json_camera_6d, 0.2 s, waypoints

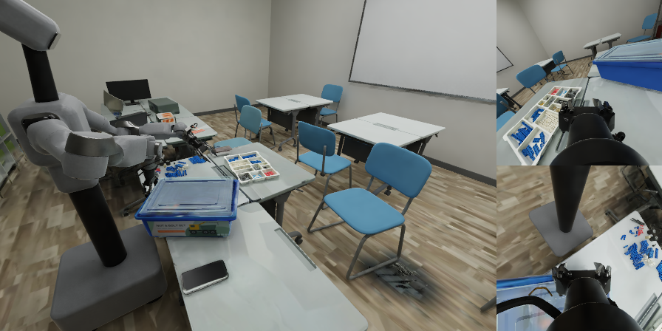R -484 139 1103, -19 75 64, 5 -64 77, 86. L -218 -42 1369, 75 64 -18, -63 61 -47, 59. Camera 754, 0 -88 -48
{"right": {"position": [-0.484, 0.139, 1.103], "rotation": [-0.981, -0.177, -0.081, 0.052, -0.641, 0.766], "gripper": 0.086}, "left": {"position": [-0.218, -0.042, 1.369], "rotation": [0.193, -0.468, -0.862, -0.634, 0.611, -0.474], "gripper": 0.059}}

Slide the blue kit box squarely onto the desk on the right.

{"right": {"position": [-0.447, 0.132, 1.115], "rotation": [-0.980, -0.199, -0.004, 0.127, -0.639, 0.758], "gripper": 0.087}, "left": {"position": [-0.209, -0.077, 1.418], "rotation": [0.354, -0.545, -0.760, -0.482, 0.590, -0.648], "gripper": 0.048}}
